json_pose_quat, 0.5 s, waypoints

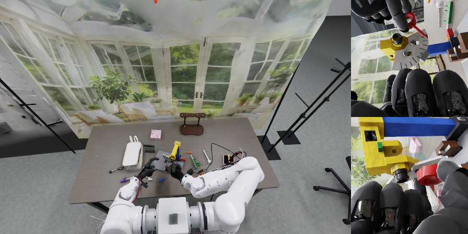R 354 -20 190, 72 -8 -69, -36 -89 -27, 33, tips -21 -128 208, -8 -165 200, -10 -118 108, 4 -116 106, 15 -113 97. L 338 101 224, -2 -92 39, 93 -16 -33, 73, tips -47 115 200, -28 198 196, -8 128 111, 4 125 96, 20 119 86. Camera -103 -8 1268, 65 -3 -76, -5 -100 -1
{"right": {"position": [0.354, -0.020, 0.190], "rotation": [0.055, -0.890, 0.227, -0.391], "gripper": 0.033, "thumb": [-0.021, -0.128, 0.208], "index": [-0.008, -0.165, 0.200], "middle": [-0.010, -0.118, 0.108], "ring": [0.004, -0.116, 0.106], "little": [0.015, -0.113, 0.097]}, "left": {"position": [0.338, 0.101, 0.224], "rotation": [0.464, 0.317, 0.452, -0.693], "gripper": 0.073, "thumb": [-0.047, 0.115, 0.200], "index": [-0.028, 0.198, 0.196], "middle": [-0.008, 0.128, 0.111], "ring": [0.004, 0.125, 0.096], "little": [0.020, 0.119, 0.086]}}

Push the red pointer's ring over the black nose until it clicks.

{"right": {"position": [0.350, 0.002, 0.212], "rotation": [0.062, -0.847, 0.237, -0.471], "gripper": 0.000, "index": [-0.008, -0.165, 0.201], "ring": [0.004, -0.116, 0.107], "little": [0.015, -0.113, 0.096]}, "left": {"position": [0.324, 0.096, 0.215], "rotation": [0.486, 0.233, 0.411, -0.735], "gripper": 0.075, "thumb": [-0.046, 0.115, 0.200], "index": [-0.027, 0.198, 0.196]}}
